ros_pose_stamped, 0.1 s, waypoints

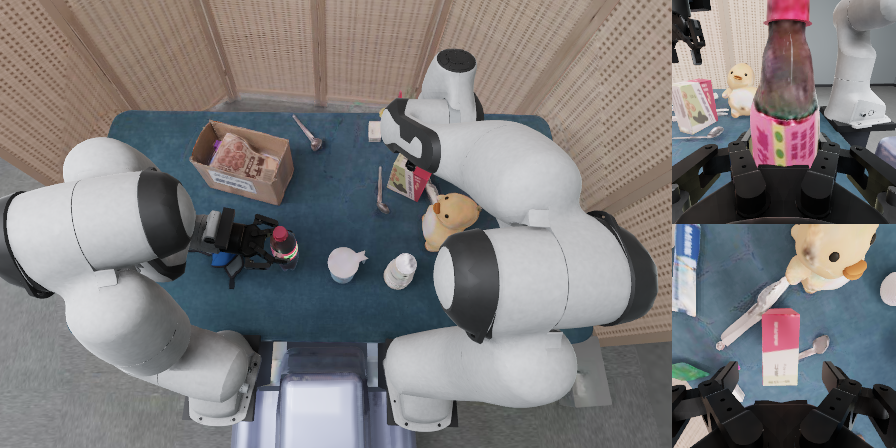R 505 -231 204, 0 0 -100, -89 46 0, 85. L 261 95 158, -10 -98 -17, -100 10 1, 55. Camera -15 -27 1081, 35 0 -94, 3 -100 1
right_pose: {position: {x: 0.5046, y: -0.2314, z: 0.2036}, orientation: {x: -0.521, y: 0.854, z: -0.001, w: 0.000}}
right_gripper: {position: 0.0848}
left_pose: {position: {x: 0.2606, y: 0.0953, z: 0.1579}, orientation: {x: 0.516, y: -0.565, z: 0.429, w: 0.479}}
left_gripper: {position: 0.0546}

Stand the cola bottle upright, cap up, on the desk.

left_pose: {position: {x: 0.2424, y: 0.1022, z: 0.1408}, orientation: {x: 0.481, y: -0.570, z: 0.428, w: 0.510}}
left_gripper: {position: 0.0150}
